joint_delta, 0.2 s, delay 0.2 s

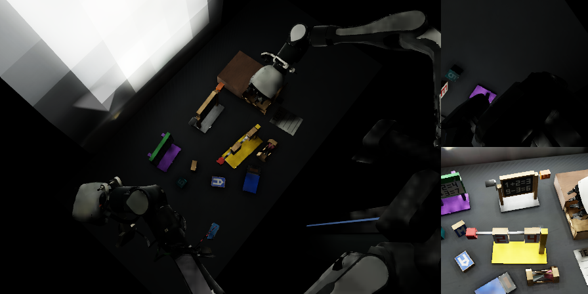R joints -28 -72 94 -101 60 -10, 448 -166 33, -36 0 -93, 11 99 -4, 13, tips -48 -90 63, -48 -51 68, -30 -74 2, -42 -74 -12, -52 -71 -29. L joints 8 -43 79 62 56 -4, 520 443 206, 14 -14 -98, 70 71 0, 58, tips 8 -111 80, 9 -28 81, 18 -73 14, 36 -72 6, 55 -70 -2. Camera 239 317 1011, 19 -21 -96, -76 -65 0

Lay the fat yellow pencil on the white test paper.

R569615342478476561487t500500500 L500500500500500500506t500500500i500500500
